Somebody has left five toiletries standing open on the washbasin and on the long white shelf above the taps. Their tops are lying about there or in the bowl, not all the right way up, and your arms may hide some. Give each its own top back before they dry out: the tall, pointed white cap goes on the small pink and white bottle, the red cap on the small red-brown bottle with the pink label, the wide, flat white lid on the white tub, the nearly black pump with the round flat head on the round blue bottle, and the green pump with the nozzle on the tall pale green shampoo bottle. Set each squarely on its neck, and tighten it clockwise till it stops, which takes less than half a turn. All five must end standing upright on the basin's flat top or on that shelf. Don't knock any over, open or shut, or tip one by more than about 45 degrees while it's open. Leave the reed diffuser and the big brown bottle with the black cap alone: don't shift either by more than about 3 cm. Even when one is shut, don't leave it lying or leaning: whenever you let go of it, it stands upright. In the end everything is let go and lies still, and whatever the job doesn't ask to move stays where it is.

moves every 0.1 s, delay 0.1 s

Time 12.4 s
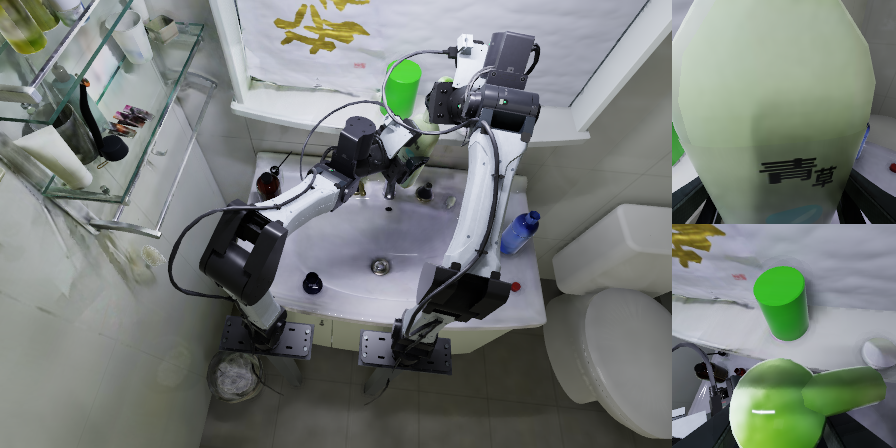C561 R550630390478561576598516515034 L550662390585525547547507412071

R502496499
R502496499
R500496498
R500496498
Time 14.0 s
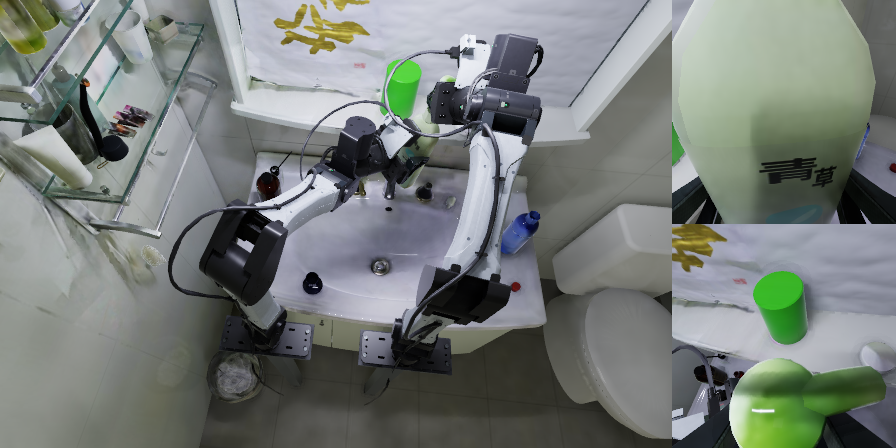C561 R551630390478559577598516516034 L550662390585525547547507412071

R498506502
R498507501
R497510501
R497510501501501499490
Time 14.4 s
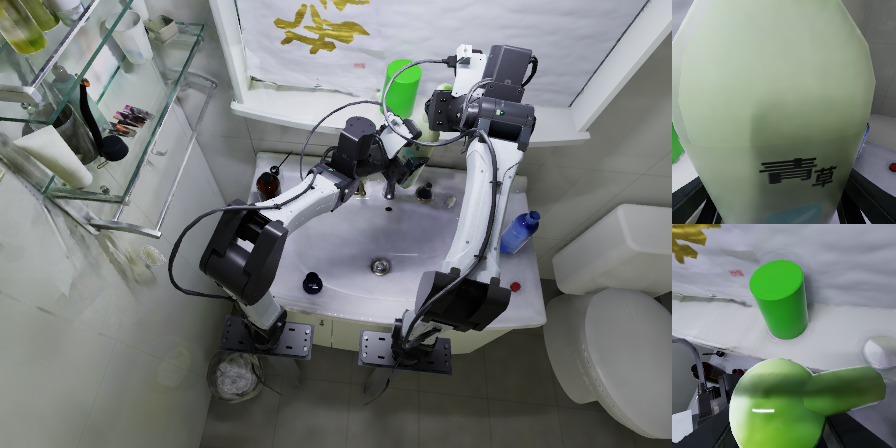C561 R551634390478560577597516516034 L550662389585525547546507412071

R498507501
R499503501
R498502501 L500498501
R498502501 L500498501
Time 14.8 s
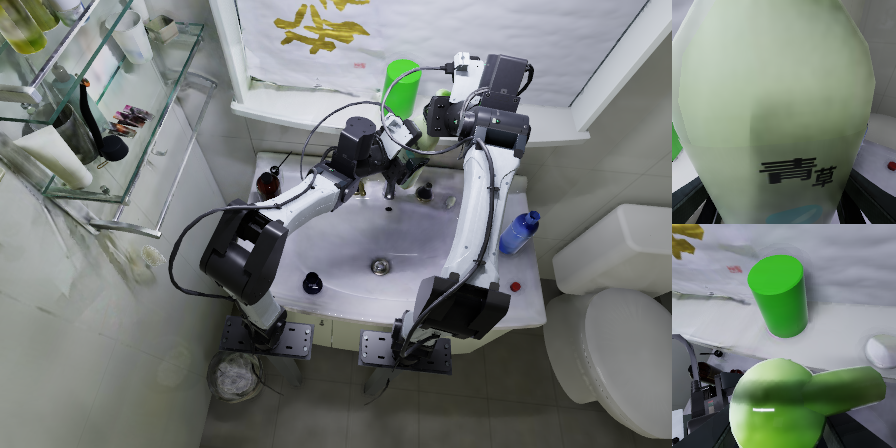C561 R551636390478558578598515516034 L550662389585525546546507411071

R498502501 L500498501
R498502501 L500498501
R498502501 L500498501
R499502500
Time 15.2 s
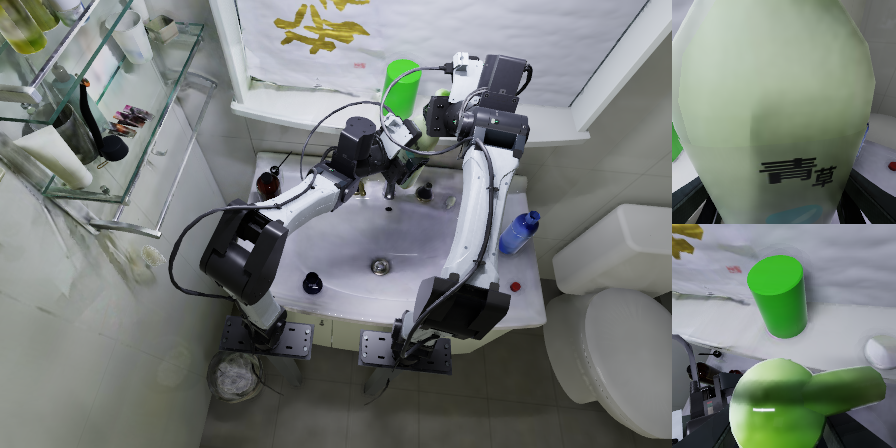C561 R551636390479559578598514516034 L550662389585526547547507412071

hold
hold
hold
hold
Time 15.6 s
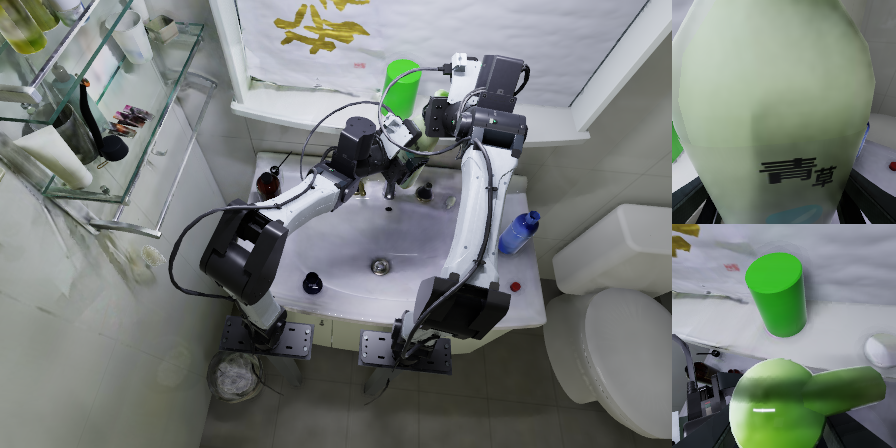C561 R550637390480559578598514515034 L550662390585526547547507412071

hold
hold
R499499500499500501525
R499499500499500501525
R499499500500499501519
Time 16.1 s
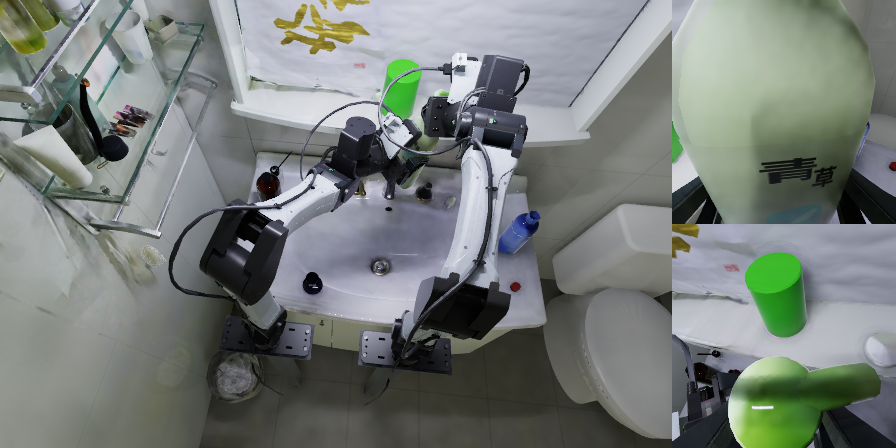C561 R550637390480559578598515514048 L550662390585525547547507412071

hold
hold
hold
hold
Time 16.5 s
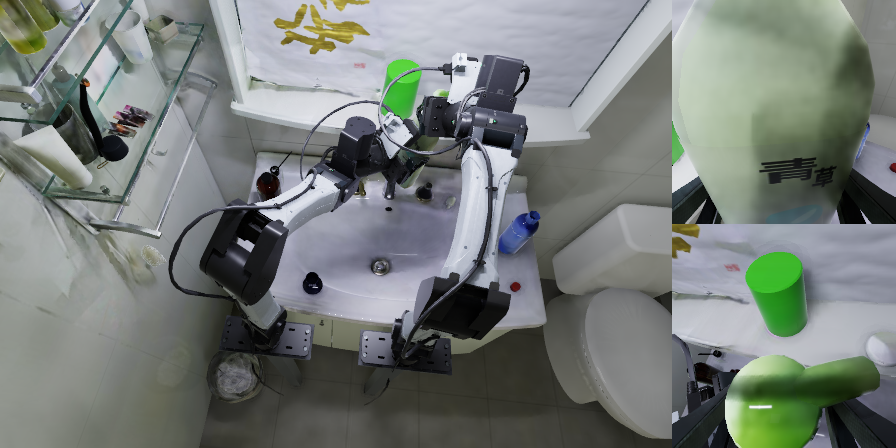C561 R550637390479559578598515515058 L550662390585525547547507412071

R500500500
R499503496498499500500
R498504493496498500500
R500498486496498500500
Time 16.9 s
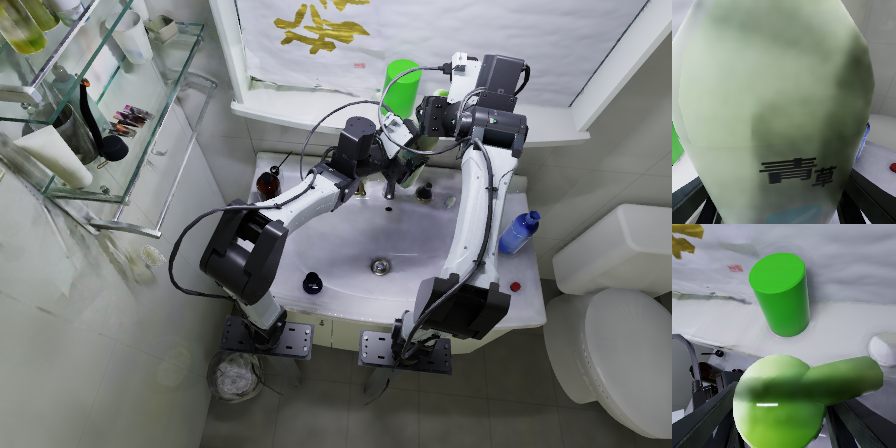C561 R550637389478560577597516515058 L550662390585525547547507412071

R502491480
R507486478499500499500
R510483477501501499500
R508486481
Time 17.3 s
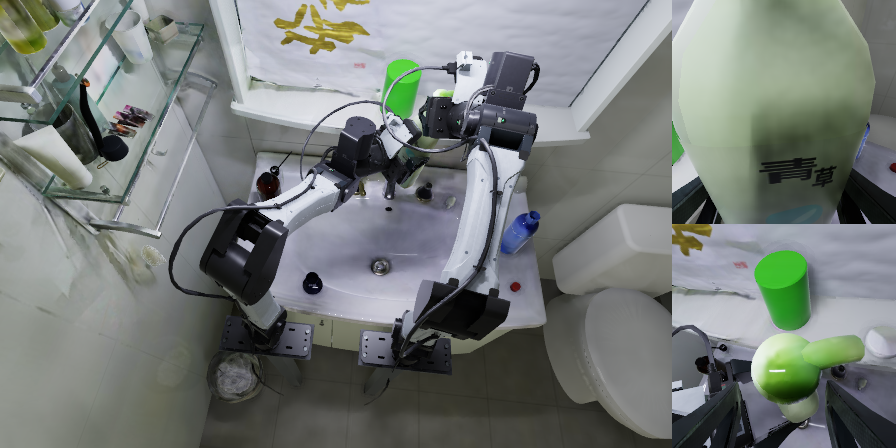C561 R551632384478560577597516516058 L550662390585525547547507412071

R504490486
R501496491
R501500495
R502501496
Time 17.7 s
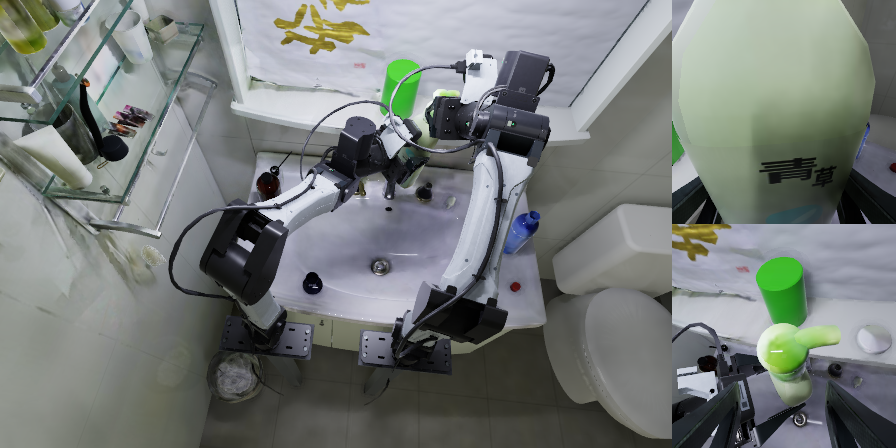C561 R552629381477559577597516516058 L550662390585525547547507412071

R502500497
R502500498
R503499498
R502499498
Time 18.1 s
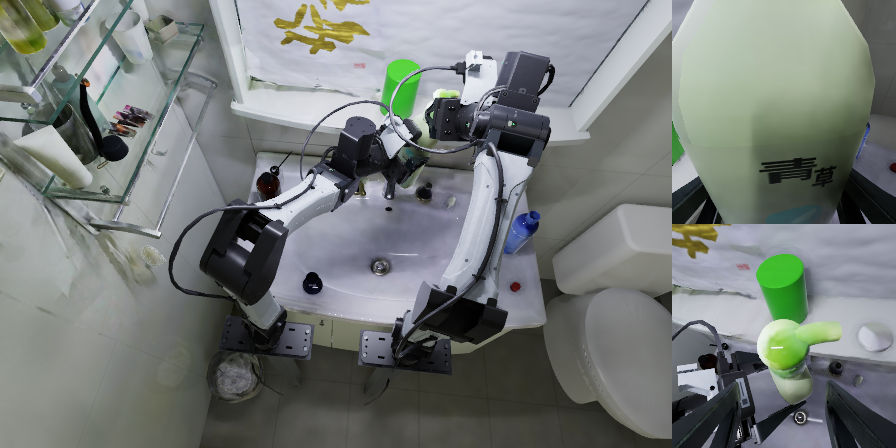C561 R552630381477560577597516516058 L550662390585525547547507412071

R501499498
hold
hold
hold
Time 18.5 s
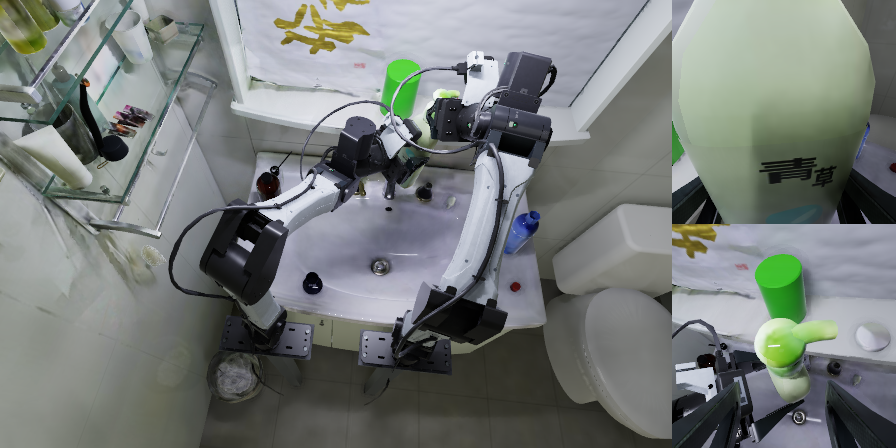C561 R552629381478560577597516516058 L550662390585525547547507412071

hold
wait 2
R504509496498495489500 L501512489497509503490
R506517491496489477500 L503523478495517505490
R508530485493480467500 L499546472494525508490
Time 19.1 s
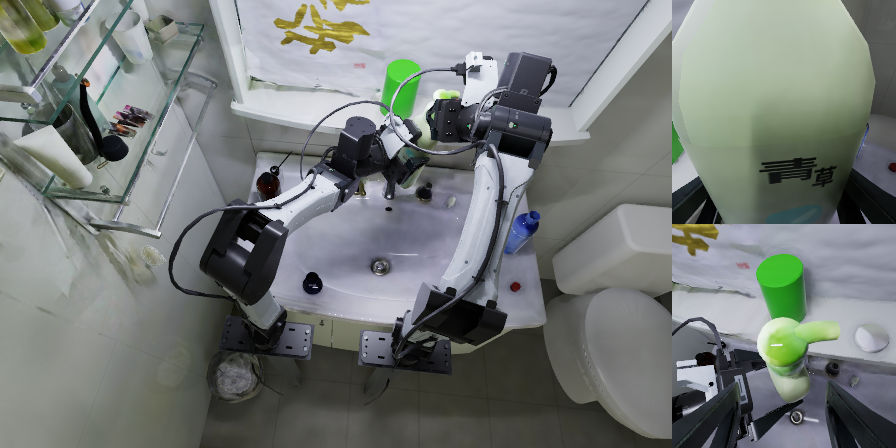C561 R553630380479561576598509520058 L551662388587526543543507410071

R508541481490473460500 L494566469493530511490
R504553479487463459500 L487588472497532514490
R502559479485456459500 L482602470501534515490
R498564479485449462495 L480607468505534512490
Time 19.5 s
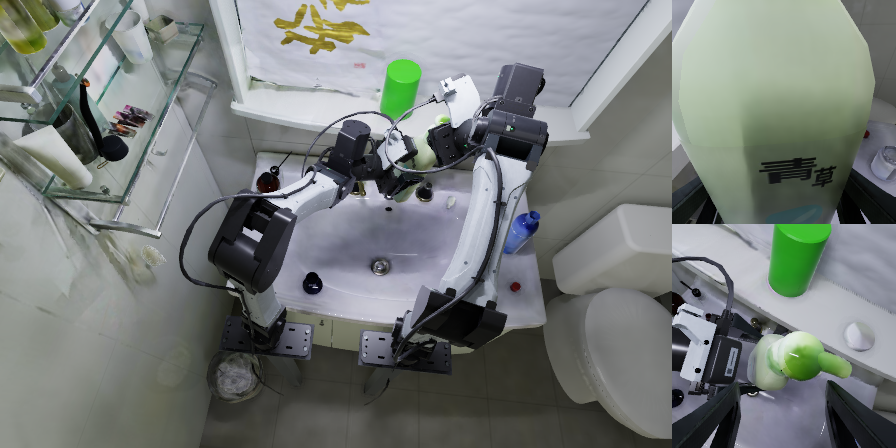C561 R554640375481572567587480545058 L550676384592533523521510403071

R495568480484445464495 L479603466507533509490
R493571481483443470500 L479586467507528505490
R492571482482443474500 L481570469505524502490
R491563484483451482500 L485545472502519500490
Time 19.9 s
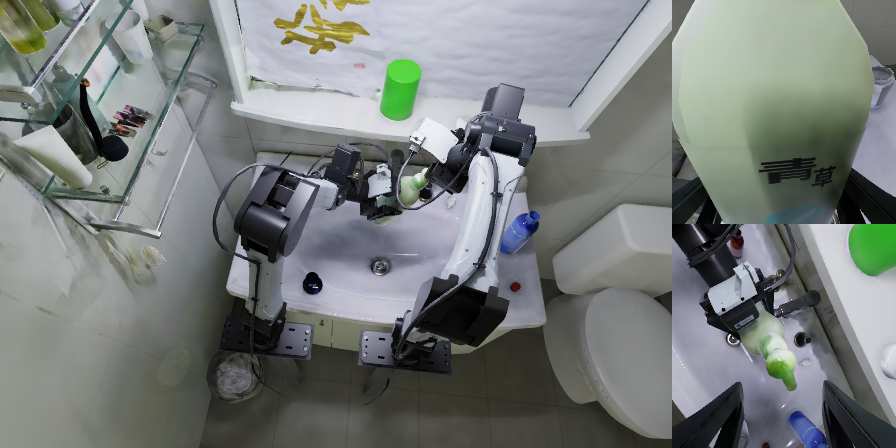C561 R554658368478586547544466583054 L546706381590544505496518402071

R491555484485460487500 L489527474499514498490
R493537486489473492500 L491514475496511498490
R495525489492483495500 L492509476493508497490
R497515493494490498500 L492510477491507498490
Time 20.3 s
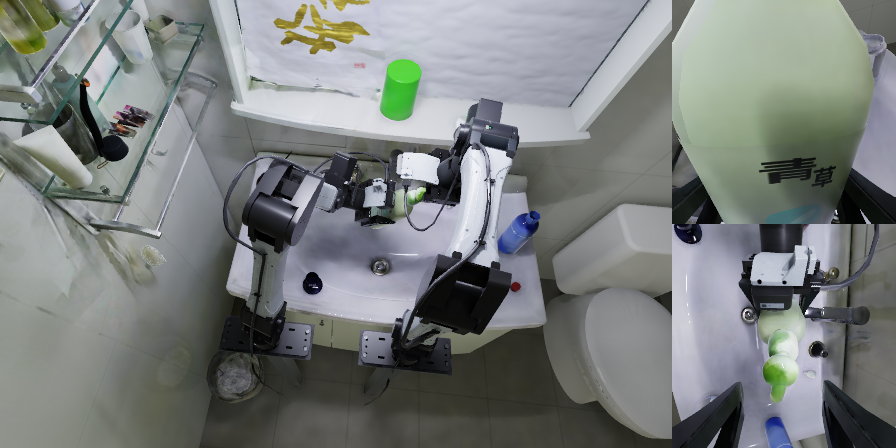C561 R552671365476592530504470595054 L544713379589545500487527405071

R497514494493495499500 L492510477489506498490
R497513494493497500500 L492511477489506499490
R497513494493498500500 L492511477489506499490
R496513494493498501500 L492511478489505499490
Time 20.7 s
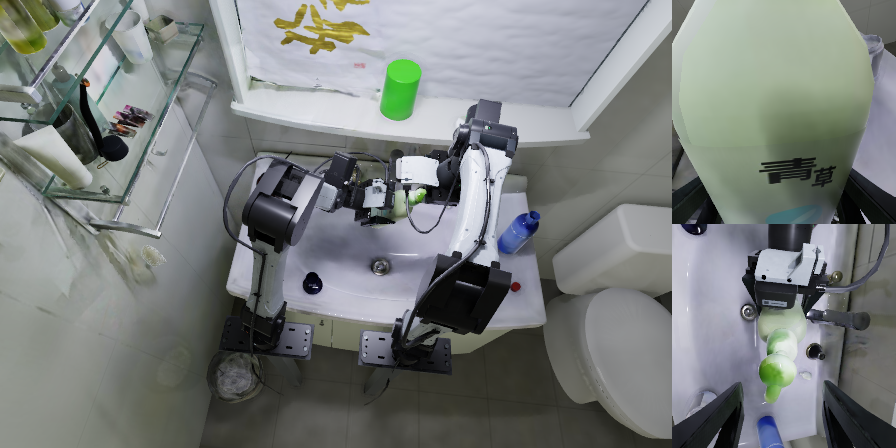C561 R553672365476593530501470595054 L544713379590544499486528405071

R496513494493499501500 L494510481490504500490
R497511495493499501500 L497506486492503500490
R498507495495500500500 L499501493496502499490
R499503496497500500500 L500498497
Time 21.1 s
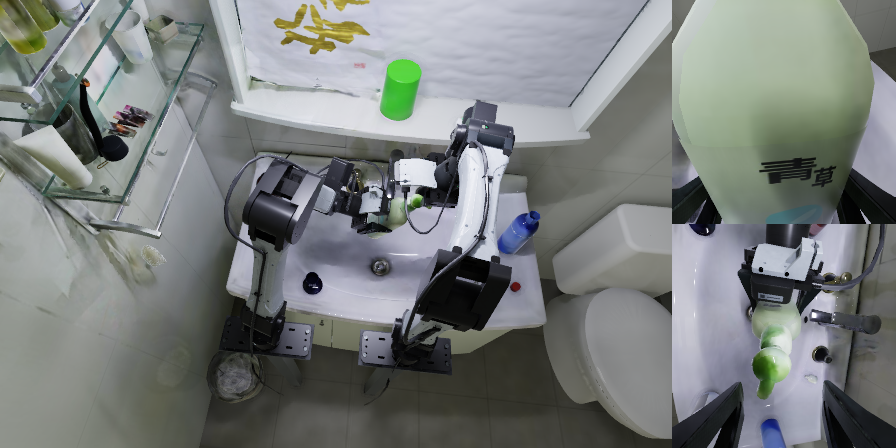C561 R552674364476594525499474597054 L543716374590544493483520403071

R499500497
hold
hold
hold
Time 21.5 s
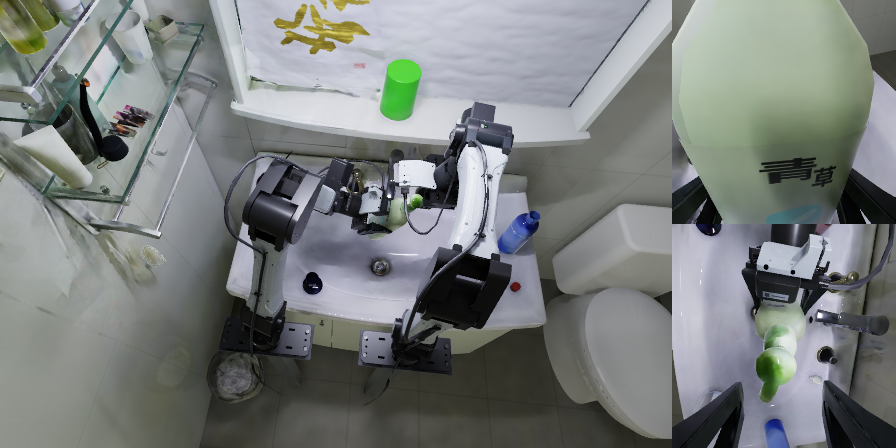C561 R552675363476594523499476597054 L543715373590542491482519403071

hold
R501503504502500500500
R501507507504501499500
R499515506503501499500
R497518506503501499500
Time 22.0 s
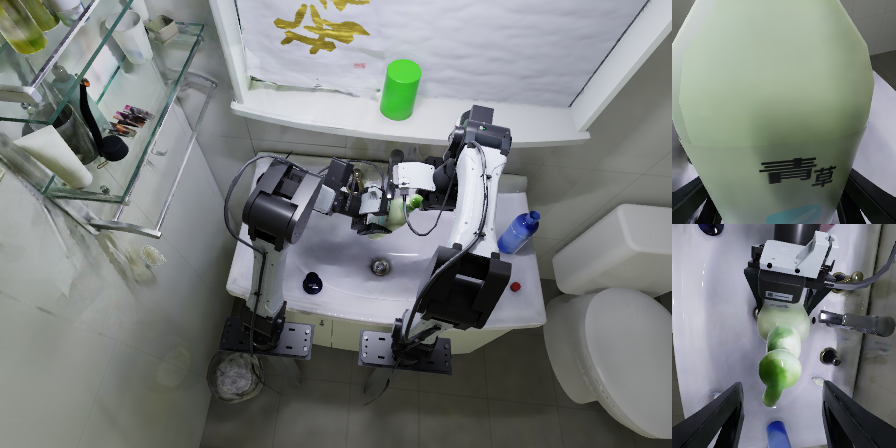C561 R551678363475595521499478597054 L543715373590542491482519403071

R496515505504501499500
R497511506504501499500
R499504507505501499500
R501499508505501499500
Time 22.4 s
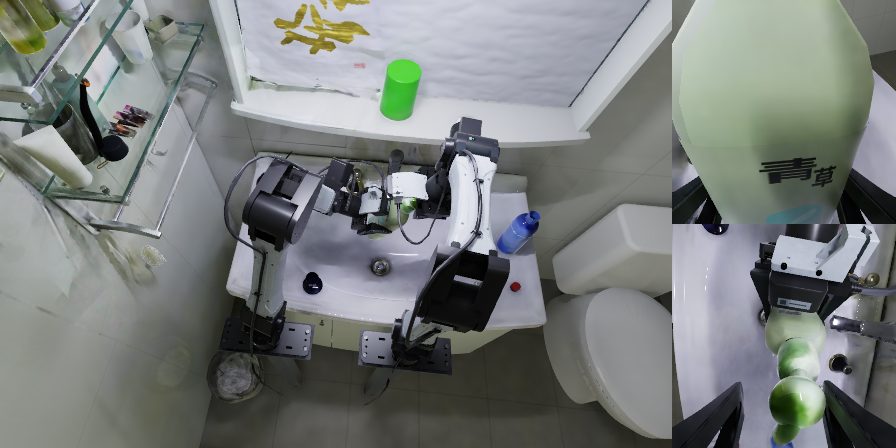C561 R550685362475595519498480598054 L543715373590542491482519403071

R502496507505501499495
R502495506504501499495
R501495504504501499494
R501495504503501500494
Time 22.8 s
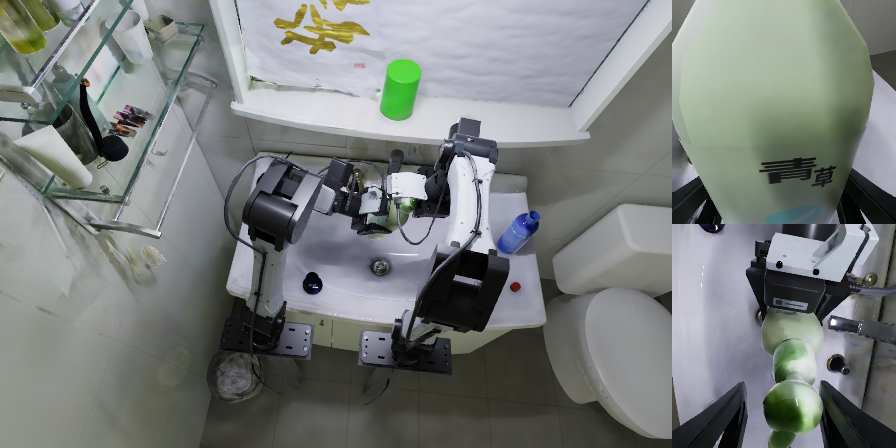C561 R550685363475595520498479598049 L543715373590542491482519403071

R501496503503501500494
R501497502502501500494
R500498502501501500494
R500499501501500500494
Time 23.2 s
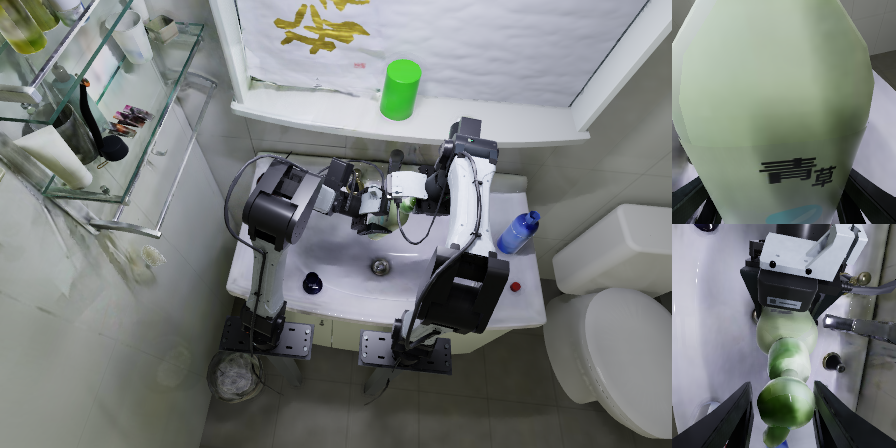C561 R550684364476594523499476597040 L543715373590542491482519403071

R500500500500500500494
R500500500500500500494
R500500500500500500494
R500500499500500500494
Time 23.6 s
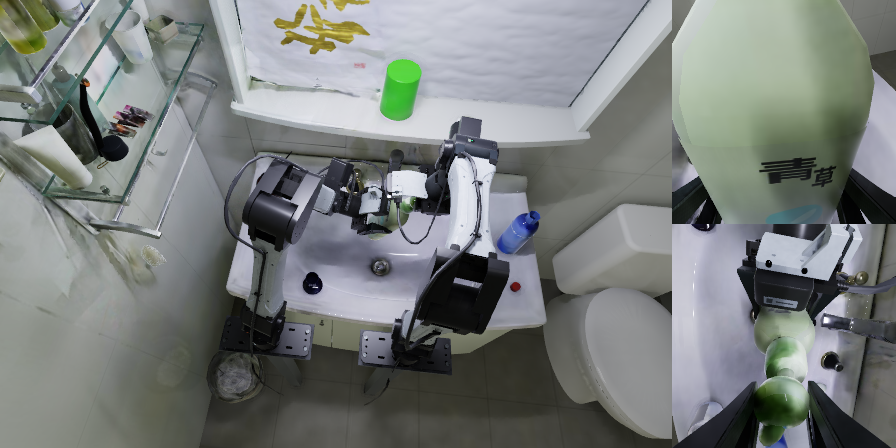C561 R550684364476594523499476597033 L543715373590542491482519403071

R500500499500500500495
R500500499499500500495
R500500500500500500507
hold
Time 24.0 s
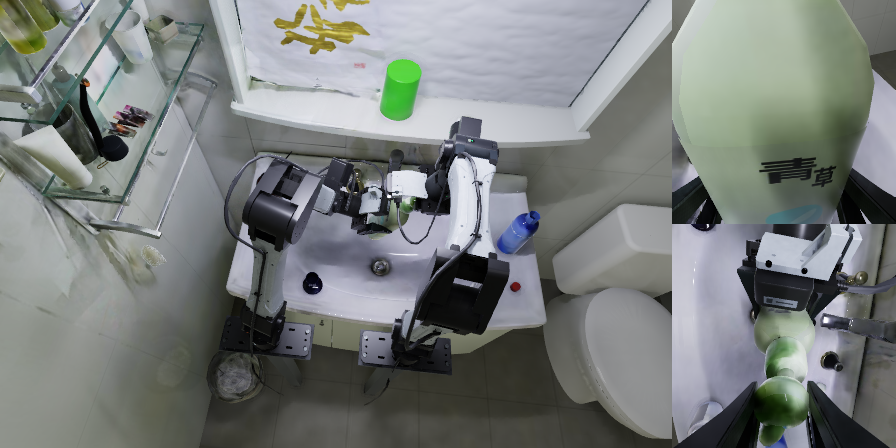C561 R550684364476594524499475597033 L543715373590542491482519404071

R500501502
R500502503
R499506503
R498510503
R497511503
R497511502499501501500 L501498500
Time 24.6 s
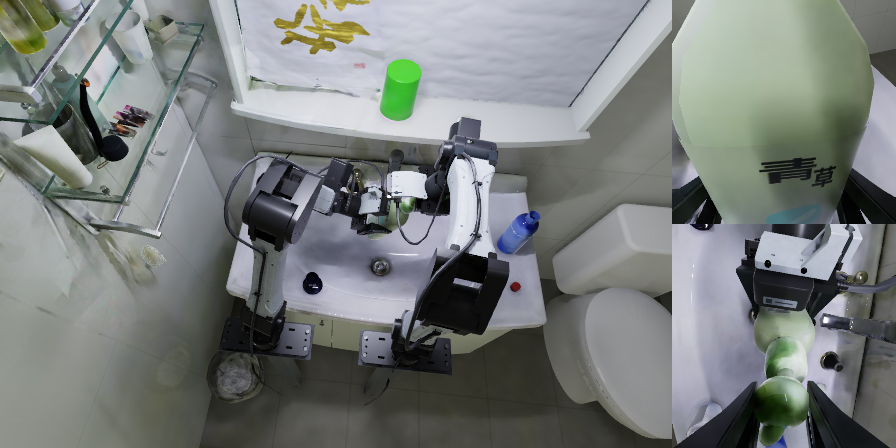C561 R550685364476594524499475597033 L542716374590543492483519403071

R497509502497506502500 L502496499
R498508501495511504500 L503496498
R498507501492523507500 L503496498
R498507501490534510500 L502496499
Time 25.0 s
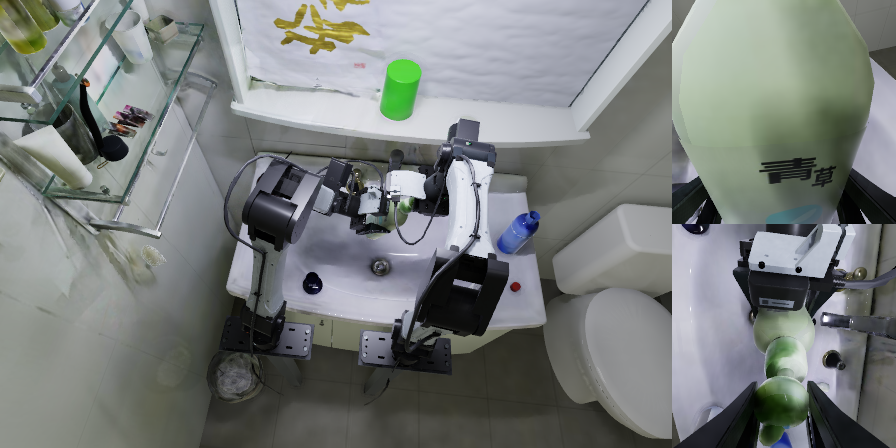C561 R549685365476594525506476597033 L542716374589544493483520403071

R497507502487546514500 L502496499
R497507502485554516500 L502496499
R498507502483559517500 L502496499
R498507503483561518500 L502496499
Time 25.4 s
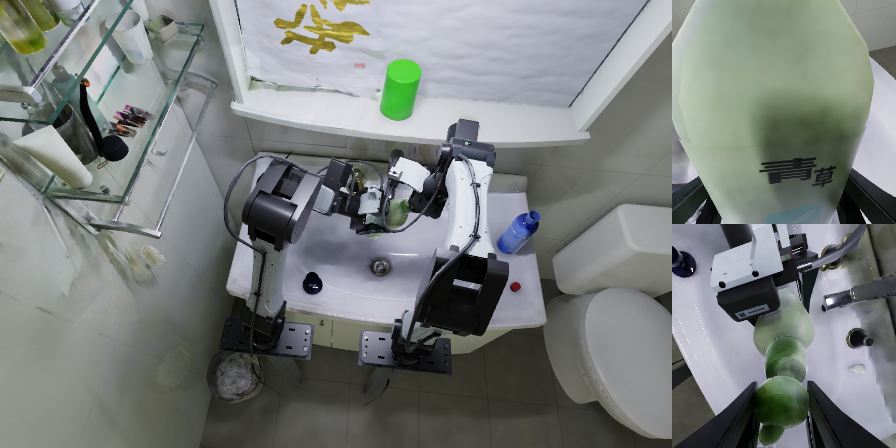C561 R549685364476594525548489587033 L542716374589544493483520404071

R499506503482563518500 L502496499
R499506504482564518500 L502496499
R500506504482564518500 L502496500
R501506505482564518500 L501498501
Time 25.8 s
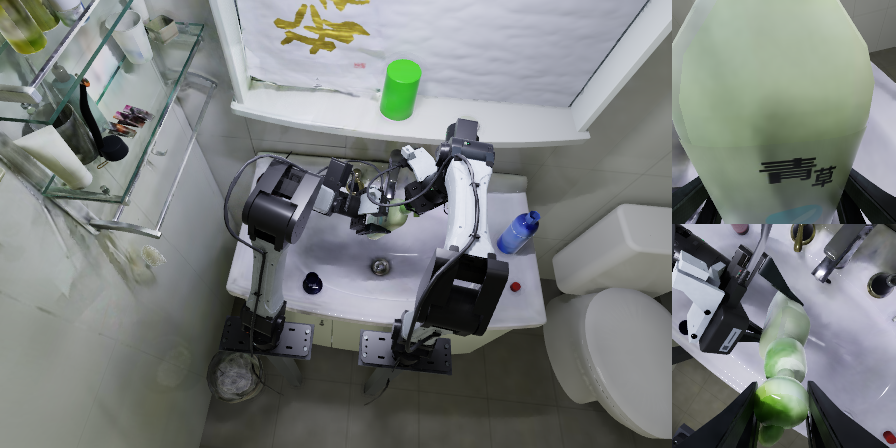C561 R547685365475594525589512544033 L542716374590543492482520404071

R503506505482564518500 L501499502
R503507504482563518500 L499501502
R503507503483558516500 L499501503
R503508502483553515500 L499501503
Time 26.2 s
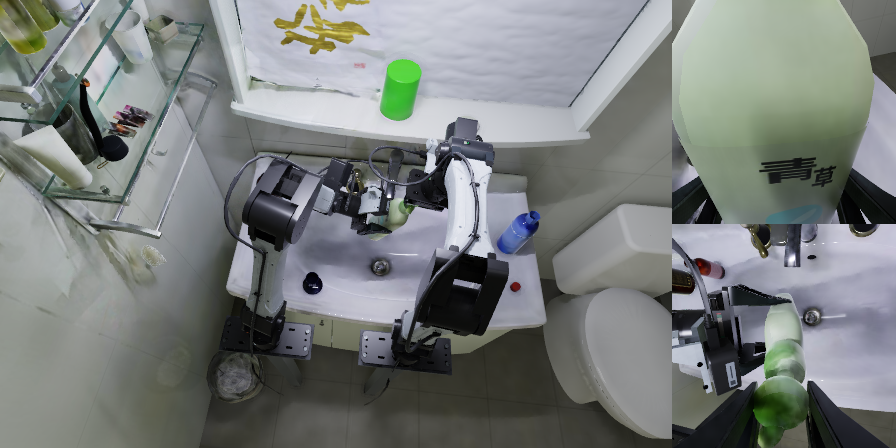C561 R547684366475593527594529484033 L542715373590542491482518403071

R503508501486541512500 L499501503
R503508501489530509500 L500501503
R502508500492518506500 L500501502
R501508500494511504500 L500501502
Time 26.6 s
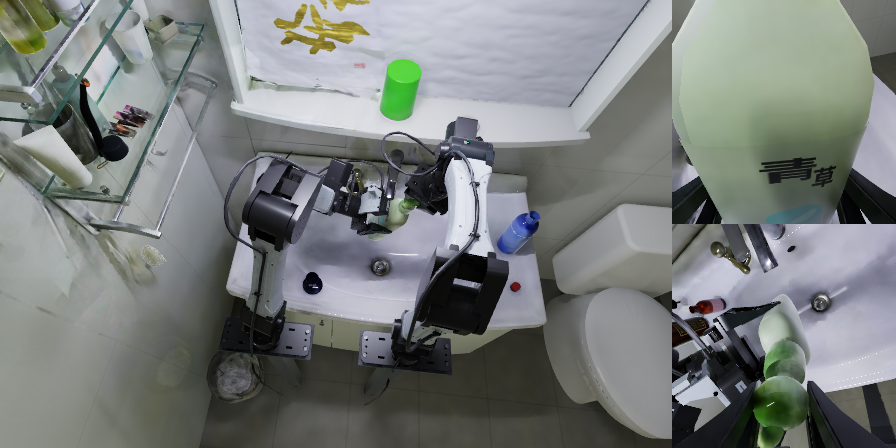C561 R547684367476593527577535446033 L542715373590542491482518403071

R501508500495506502500 L500501503
R501508500495504502500 L499501503
R501508500495503501500 L500501502
R500508500496502501500 L500501502
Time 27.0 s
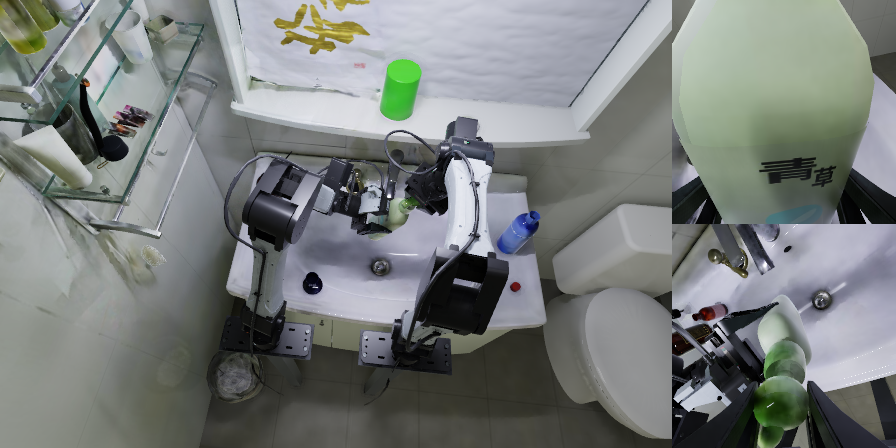C561 R548684368476593527574535442033 L542715374590542491482518403071

R500507499496501501500
R500506498497500501500
R500504498
R499503497 L501498500
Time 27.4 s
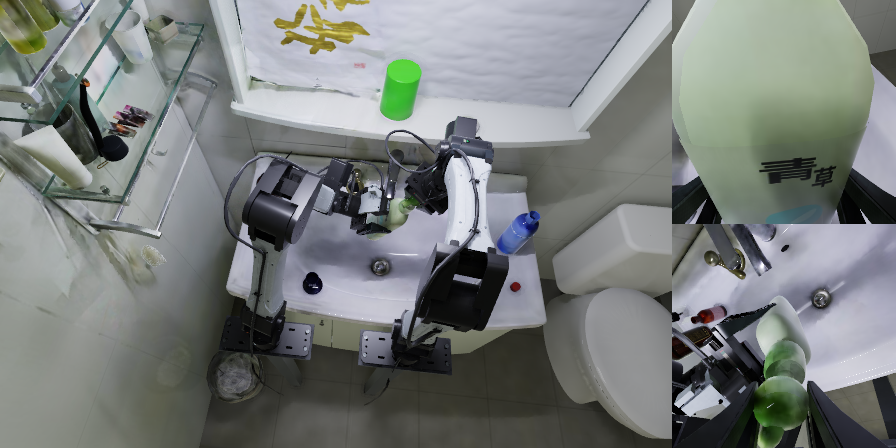C561 R548685368476594526573535441033 L542716374590544492483518403071

R499503497 L501497500
R499503497 L501497500
R499502497 L501497500
R499503497 L501497500
R499502497 L502497499
R499502497 L502497499
R499502497 L501497500
R500502497 L501497500
R500502497 L501497500
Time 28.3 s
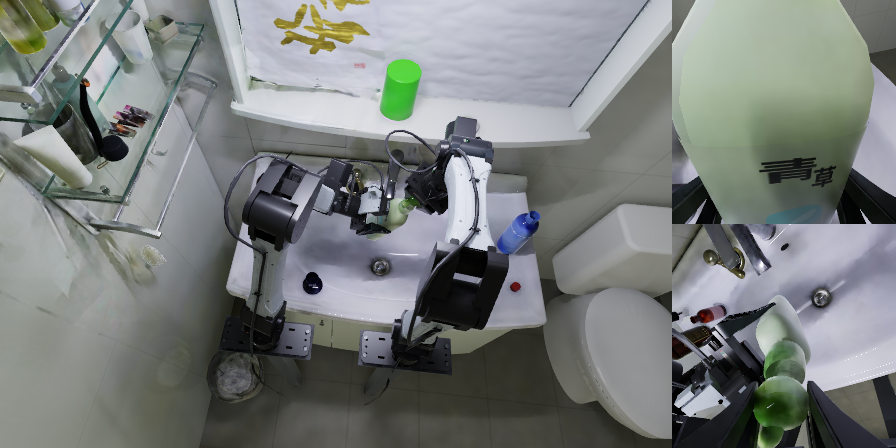C561 R548686368476594525573535441033 L542716374589544492483518403071

R499502498 L501497500
R500502498 L501497500
R500502498 L501497500
R500502498 L501497499
R500502498 L501497499
R500502498 L501497499
R500502498495513503500 L501497499
R500502498492526507500 L501497499
R501502498488541511500 L501498499
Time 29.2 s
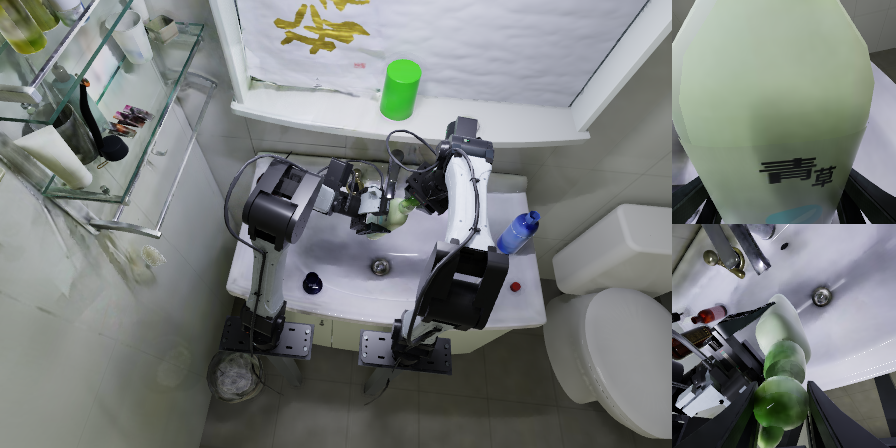C561 R548686368475594525570535437033 L542716374590544493483519403071

R501503498486551514500 L501498499
R501503498484556515500 L501498499
R502503498484559516500
R502503498485554515500
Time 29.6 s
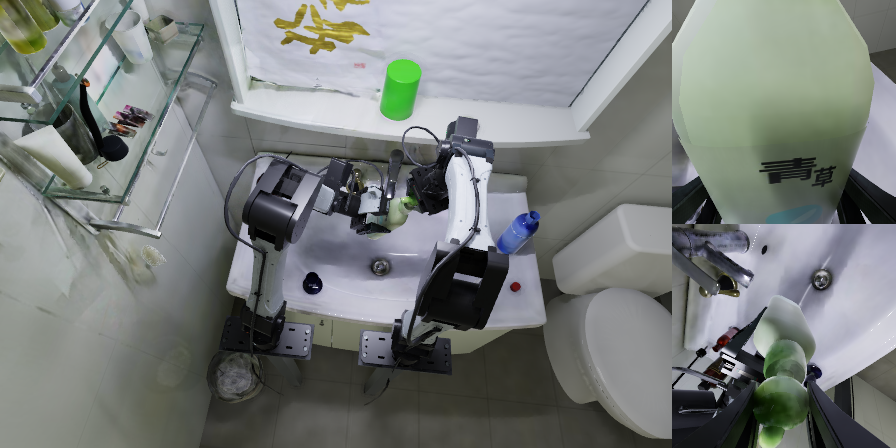C561 R548685368475594525534533412033 L542716374590543492483519403071

R503503498487549513500
R504504498489538509500
R505504498491528505500
R506504498494519502500
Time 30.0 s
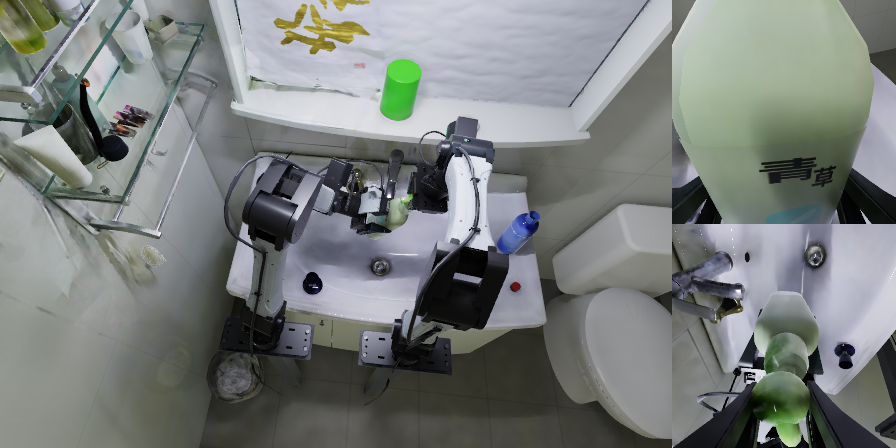C561 R547685369473593525492524403033 L542716374590543492482520404071

R505504498495513501500
R505504497496510500500
R505504497497508499500
R506504497497507499500
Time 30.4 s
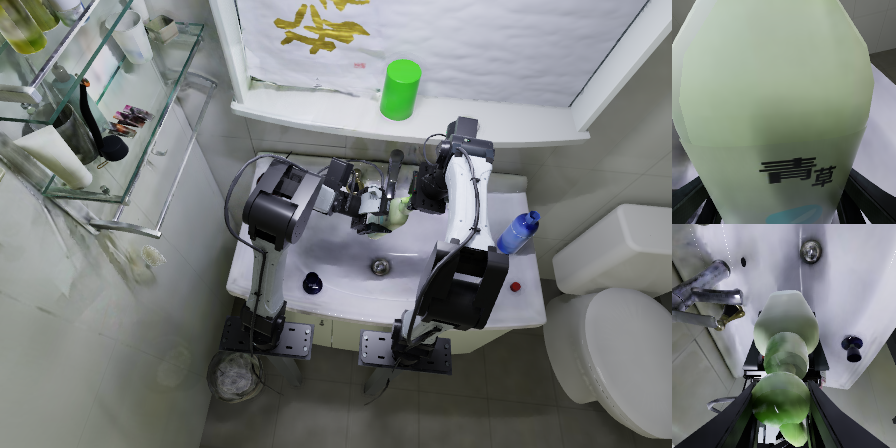C561 R547685369473593525486522403033 L542716374590543492482520404071

R506504497497506498500
R506504497497505498500
R506504497497505498500
R506504497497505498500
R505504497497505498500
R505504497497505498500
R505504497497505498500
R506504497497505498500
R506504497496510500500
R506504497494516501500
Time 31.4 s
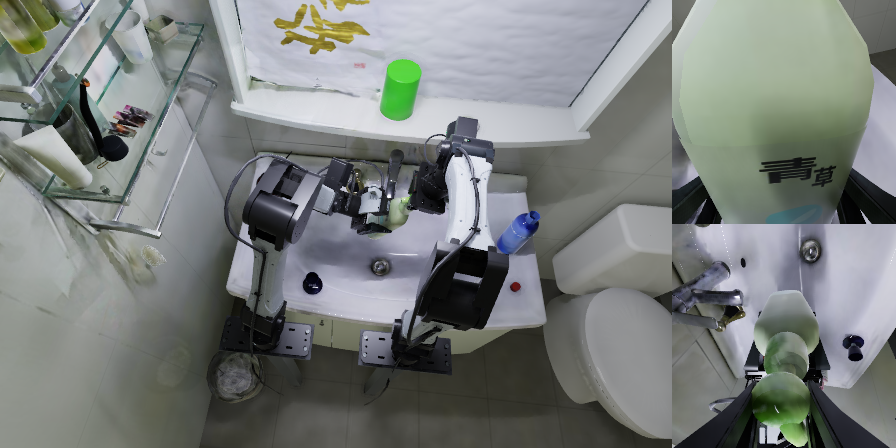C561 R547685369473593525484522404033 L542716374590543492482520404071

R506505497494517502500
R506505496494516501500
R506505496495513500500
R506505496495510500500
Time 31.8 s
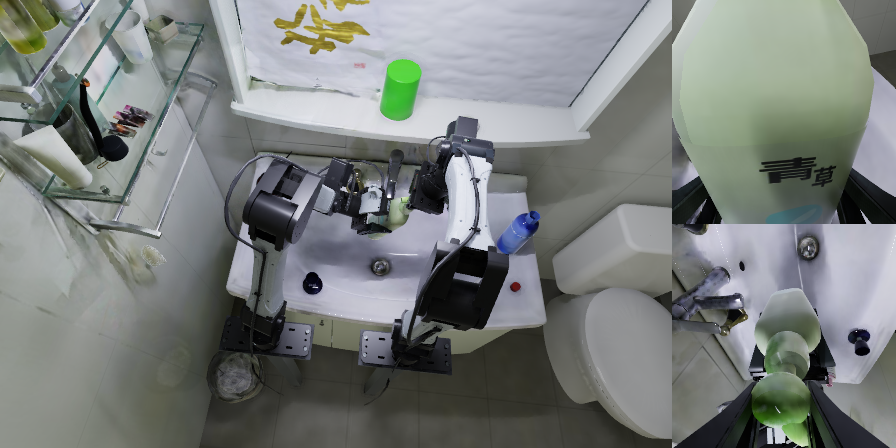C561 R548685369473593526476519405033 L542715374590543492482519403071

R506505495496508499500
R506505496496507499500
R506505495496507499500
R506505495496507499500
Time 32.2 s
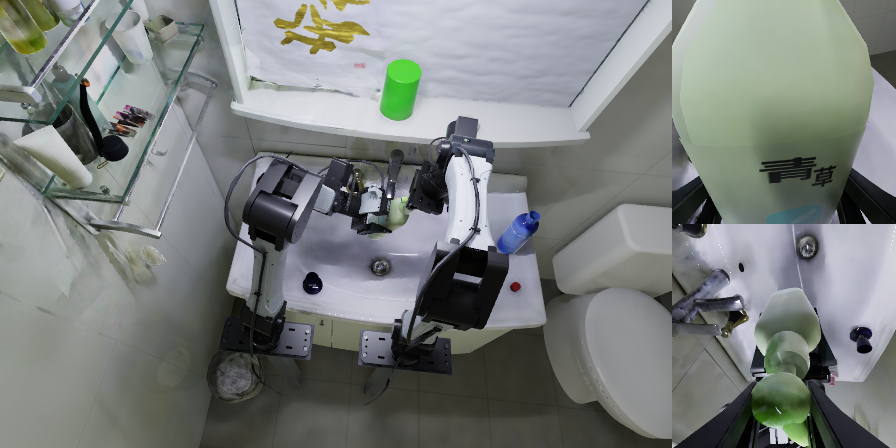C561 R548685369473593526473518405033 L543715374590543492482519403071

R506505495496507499500
R506505496496507499500
R505505496496506499500
R505504496496506498500
R505505496496506498500
